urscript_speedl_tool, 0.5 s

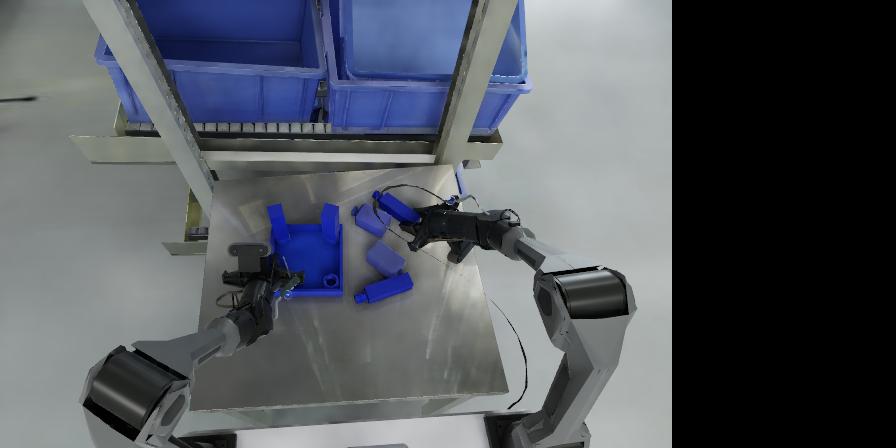R 157 830 478, -55 67 49, 67 1 74, 30. L -159 820 376, 0 59 80, -100 0 1, 6. Camera 849, -2 87 49, 100 2 0

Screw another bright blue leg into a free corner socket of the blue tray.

speedl(in_tool([0.059, -0.008, -0.053, -0.01, 0.02, -0.06]), a=5) # right
rq_move(255) # right
speedl(in_tool([0.000, 0.000, 0.000, 0.00, 0.00, 0.00]), a=5) # left
rq_move(255) # left
